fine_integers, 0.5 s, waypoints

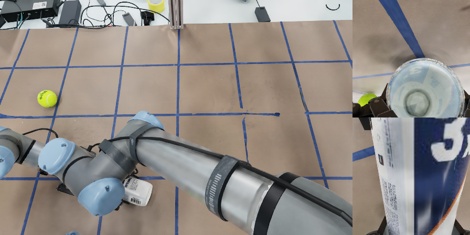R 271 142 34, -9 -32 -94, 95 -30 0, 74. L 306 255 34, -23 -74 -63, 95 -30 0, 75. Camera 164 -31 774, 44 4 -90, 0 -100 -4
27114,14186,3446,23476,17244,-3944,7364,30617,25523,3388,19715,14496,-9431,7537

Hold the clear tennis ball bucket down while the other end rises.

26467,13501,4008,24040,19037,-1429,3409,29036,24824,6700,20653,16298,-7262,3525
